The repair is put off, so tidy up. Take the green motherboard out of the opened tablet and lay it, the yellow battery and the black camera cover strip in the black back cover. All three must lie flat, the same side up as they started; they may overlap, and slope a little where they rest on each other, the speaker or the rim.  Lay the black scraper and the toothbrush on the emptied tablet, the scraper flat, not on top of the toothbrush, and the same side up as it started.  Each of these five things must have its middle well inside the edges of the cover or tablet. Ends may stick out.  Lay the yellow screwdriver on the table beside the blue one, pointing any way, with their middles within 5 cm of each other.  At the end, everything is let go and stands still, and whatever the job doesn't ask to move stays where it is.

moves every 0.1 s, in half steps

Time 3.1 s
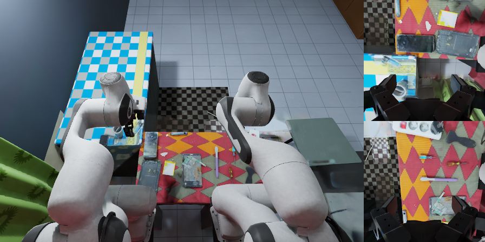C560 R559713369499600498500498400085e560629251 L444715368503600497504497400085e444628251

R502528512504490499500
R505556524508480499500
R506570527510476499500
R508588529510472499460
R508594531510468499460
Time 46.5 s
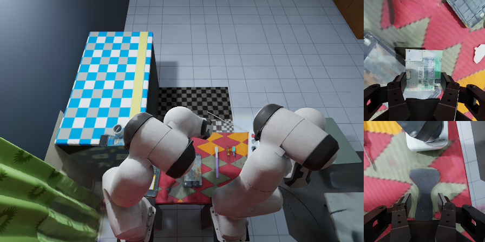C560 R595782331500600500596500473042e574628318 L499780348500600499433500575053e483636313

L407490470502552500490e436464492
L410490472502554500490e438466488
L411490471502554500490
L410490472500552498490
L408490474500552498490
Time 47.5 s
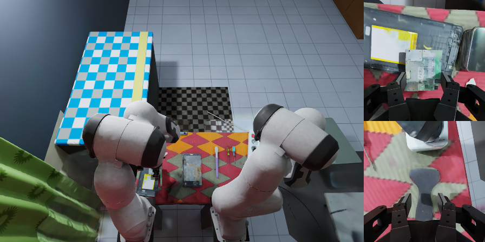C560 R595782331500600500596500473042e574628318 L465779336500600499496501600053e461627313

L452506488502528500490
L463512495502522500490
L469516498500516500490
L476516499500512500490
L480516501500510500490
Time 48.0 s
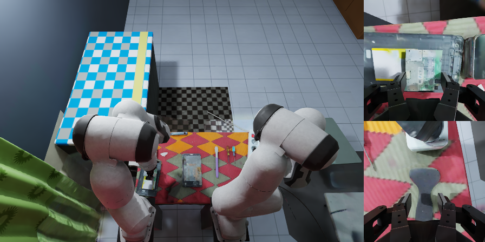C560 R595782331500600500596500473042e574628318 L459782335501600500509500600053e455626314

L486518500
L492520501
L494522501
L494520501
L492518501
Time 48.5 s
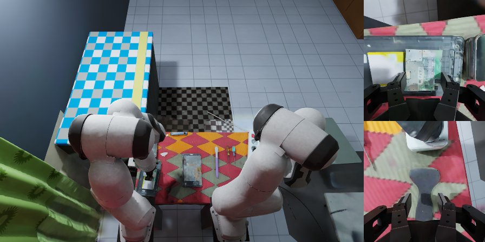C560 R595782331500600500596500473042e574628318 L459784335502600502512498599053e453627315

L492514499494498503490
L494510499494498503490
L494510501494498503490
L494508501
L496508503
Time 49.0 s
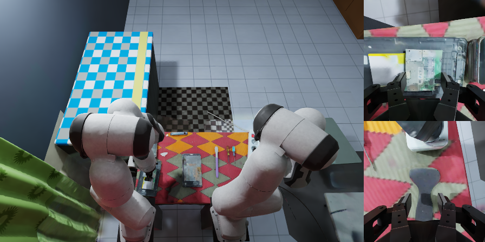C560 R595782331500600500596500473042e574628318 L458785334501600501511499599053e453627317

L497506504
L499502504
hold
hold
L504496499
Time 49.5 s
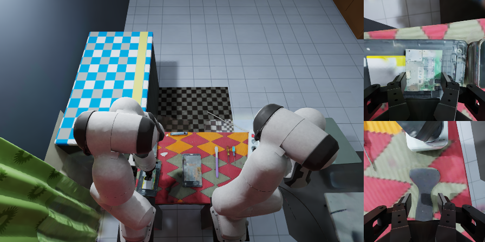C560 R595782331500600500596500473042e574628318 L458786335500600499511501599053e454628319

L502498500
hold
hold
L502498500502500500514
L502498500502500500511
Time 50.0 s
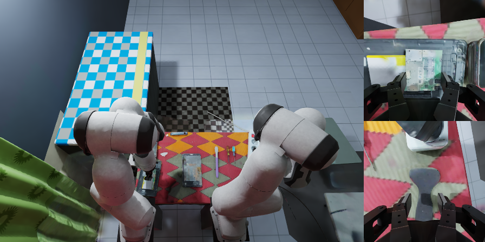C560 R595782331500600500596500473042e574628318 L458786335500600499511501599057e454628319

L502498500502500500511
hold
L502476500
L500454500
L515442522502498500500
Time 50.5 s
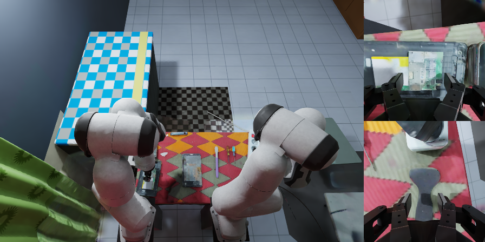C560 R595782331500600500596500473042e574628318 L457783334499600498510502599064e456628317

L537438550
L545446565504498497500
L542464577502496500474e546508494
L535478584502494502474e560518514
L532492591501494504477
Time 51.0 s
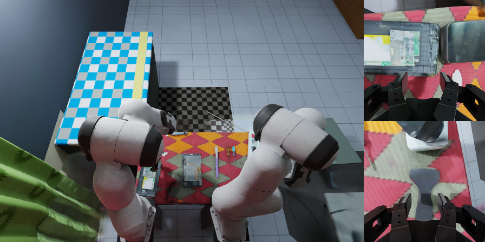C560 R595782331500600500596500473042e574628318 L467774345503600501507499600047e460627312

L515502569499498506487
L515508569497498506500
L521510570497498506500
L531510581497496506500
L523512564497498506500
